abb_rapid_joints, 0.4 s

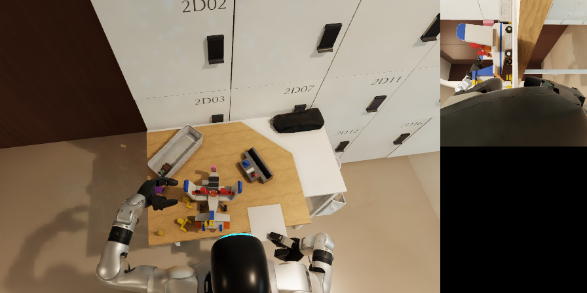R joints 9 -32 -16 13 70 92 -11, 161 -161 20, 60 80 -2, -1 -2 -100, 28, tips -29 66 130, -29 100 126, -56 43 54. L joints -30 81 -32 -1 -78 40 -10, 295 169 202, -2 -99 -15, 87 6 -49, 74, tips 11 41 131, 9 126 134, 43 42 58. Camera -32 39 1115, 47 -3 -88, -7 -100 0
T_ROB_R: MoveAbsJ [8.6,-31.9,-15.6,12.9,70.4,91.8,-11.2], vmax, fine, tool0;
T_ROB_R: g_MoveTo 27.6;
T_ROB_R: Set_thumb [-29.4,65.7,130.2];
T_ROB_R: Set_index [-28.5,99.7,125.6];
T_ROB_R: Set_middle [-56.1,42.6,53.6];
T_ROB_L: MoveAbsJ [-29.9,80.5,-31.7,-0.9,-78.3,40.0,-10.1], vmax, fine, tool0;
T_ROB_L: g_MoveTo 74.4;
T_ROB_L: Set_thumb [11.0,41.2,131.3];
T_ROB_L: Set_index [9.2,125.8,134.2];
T_ROB_L: Set_middle [43.2,41.5,58.3];

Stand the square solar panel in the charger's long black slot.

T_ROB_R: MoveAbsJ [7.6,-32.5,-13.3,14.5,78.5,89.6,-17.7], vmax, fine, tool0;
T_ROB_R: g_MoveTo 33.4;
T_ROB_R: Set_thumb [-29.3,66.4,130.1];
T_ROB_R: Set_index [-28.3,99.0,125.5];
T_ROB_L: g_MoveTo 79.0;
T_ROB_L: Set_thumb [10.9,42.0,131.4];
T_ROB_L: Set_index [9.1,125.5,134.2];
